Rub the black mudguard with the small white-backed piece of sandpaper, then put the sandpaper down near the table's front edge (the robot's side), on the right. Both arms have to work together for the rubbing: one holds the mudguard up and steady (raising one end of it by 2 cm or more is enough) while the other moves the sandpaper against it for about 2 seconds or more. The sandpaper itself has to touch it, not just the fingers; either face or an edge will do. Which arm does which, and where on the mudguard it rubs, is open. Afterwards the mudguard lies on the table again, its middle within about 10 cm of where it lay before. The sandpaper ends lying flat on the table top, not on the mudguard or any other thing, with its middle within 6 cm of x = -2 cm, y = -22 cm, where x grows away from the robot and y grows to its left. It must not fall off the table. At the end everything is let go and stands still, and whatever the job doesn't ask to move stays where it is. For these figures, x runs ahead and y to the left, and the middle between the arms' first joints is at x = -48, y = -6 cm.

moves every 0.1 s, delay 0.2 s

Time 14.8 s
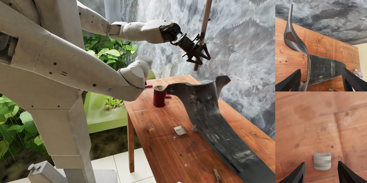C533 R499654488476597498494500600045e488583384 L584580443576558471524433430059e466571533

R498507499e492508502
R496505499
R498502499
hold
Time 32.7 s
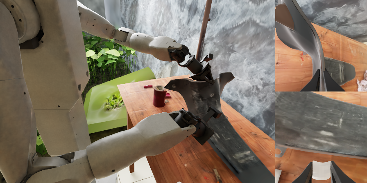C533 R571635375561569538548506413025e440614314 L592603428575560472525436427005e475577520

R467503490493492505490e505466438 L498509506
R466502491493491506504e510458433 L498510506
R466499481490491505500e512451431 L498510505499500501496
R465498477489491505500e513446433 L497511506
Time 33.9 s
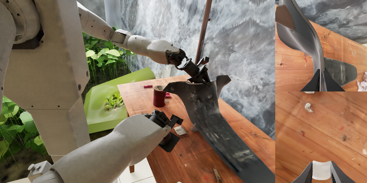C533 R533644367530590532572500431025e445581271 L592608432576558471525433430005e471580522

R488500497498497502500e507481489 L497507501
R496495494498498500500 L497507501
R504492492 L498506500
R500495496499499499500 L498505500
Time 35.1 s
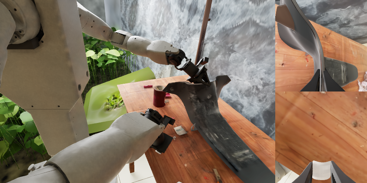C533 R525645366525592529578499437025e450569266 L591608433576558471525433430005e470581522

R502498499
R501499499
hold
hold
hold
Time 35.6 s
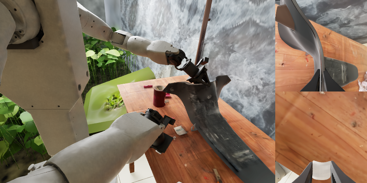C533 R525645366525592529578499437025e450569266 L591608433576558471525433430005e470581522

R506507506 L500499500499500500514
R510513510 L500499500499500500505
R512514510
R507513510e516498507
R504513506e515493503
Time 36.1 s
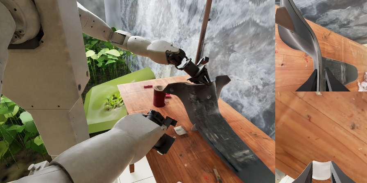C533 R528648368525592529577499436025e452570267 L592608433576558472525433430009e470581522

R507508501
R511503499500501499500
R507504500
R502508499e509492500
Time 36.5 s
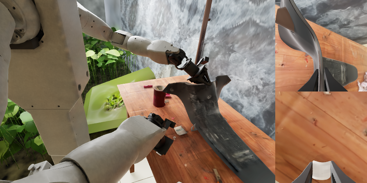C533 R528652370524592530577500437025e456570269 L592608433576558472525433430009e470581522

R501506501e511490500
R504503500
R509501500
R505502500
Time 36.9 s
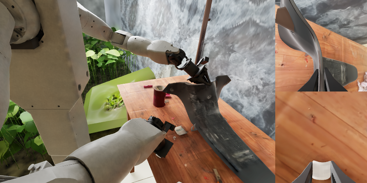C533 R527655370523593530577501437025e457568269 L592608433576558471525433430009e470581522

R501502500e504496500
Re504496500
R503499499
R503499500
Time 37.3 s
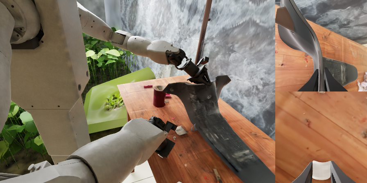C533 R528656370524592530577500437025e458568269 L592608433576558471525433430009e470581522

R502500499
hold
hold
hold
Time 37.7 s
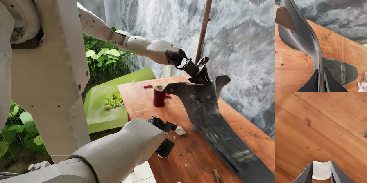C533 R528656369524592530577500436025e459567269 L592608433576558471525433430009e470581522

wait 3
R500500500500500500514 L501500500501500500536
R500500500500500500511 L501500500501500500536
R497491497500500500507 L497491508501500500523
R494481494e499483490 L493483515501500500505
R493474493e497478487 L491478520
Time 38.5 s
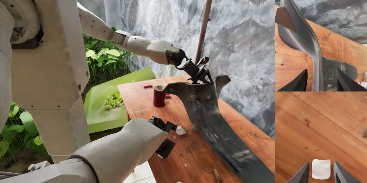C533 R528655370524592530577500436034e459566269 L591607433576558471525433430044e469580523

R497470488 L493477525
R497472488 L492480523501500500500
R492475490 L491480521
R494485494 L495487513e492498508
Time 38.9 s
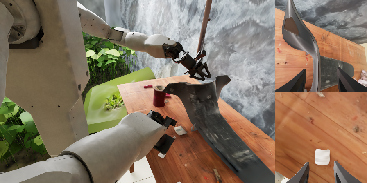C533 R526645367525592530577500437034e458560265 L587599440576558470524433430044e466577528

R499494497 L498496507e496503501
L498503500
L496508497
L498506498
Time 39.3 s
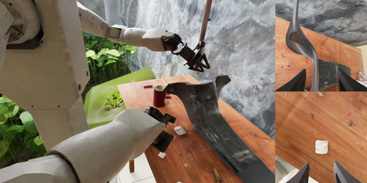C533 R525641365525592530577500436034e455558263 L587593444577556471523432430044e464575531

L500502500
hold
hold
hold
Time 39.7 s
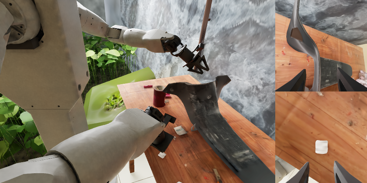C533 R525641365525592530577500436034e455558263 L587594444577557471524433430044e464576531

hold
hold
hold
hold
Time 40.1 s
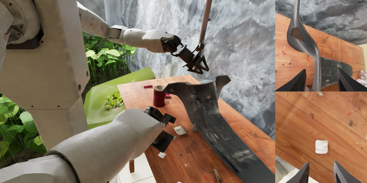C533 R524641365525592530577500436034e455558263 L586594444576557471524433430044e464576531

hold
hold
hold
hold
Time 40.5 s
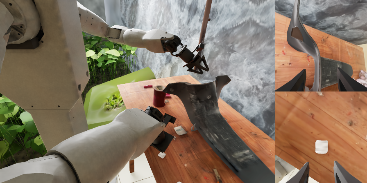C533 R524641365525592530577500436034e455558263 L586594444576557471524433430044e464576531

hold
hold
hold
hold
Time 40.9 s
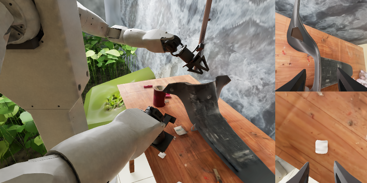C533 R524641365525592530577500436034e455558263 L586594444576557471524433430044e464576531

done
